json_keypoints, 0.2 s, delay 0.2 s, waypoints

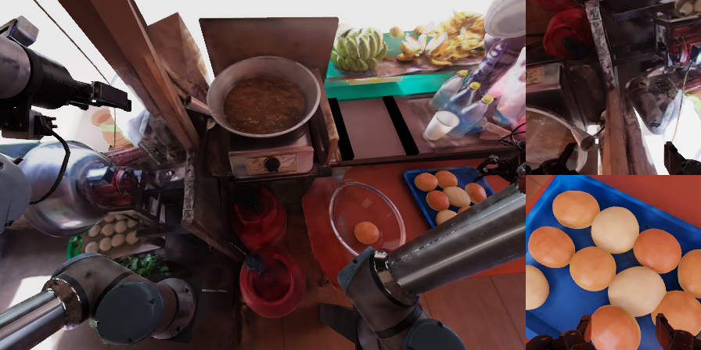R 468 -684 109, -13 12 -98, 69 72 0, 68. L 374 371 513, 49 1 -87, -1 100 1, 88. Camera 73 2 843, 45 9 -89, 11 -99 -5
{"right": {"points": [483.1, -699.4, 227.2, 437.2, -716.1, 109.1, 498.2, -652.8, 109.2]}, "left": {"points": [314.9, 369.9, 617.6, 373.8, 425.0, 513.8, 374.6, 317.5, 512.9]}}

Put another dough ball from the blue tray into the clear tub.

{"right": {"points": [487.9, -713.6, 213.2, 440.9, -728.3, 95.1, 505.5, -667.6, 95.2]}}
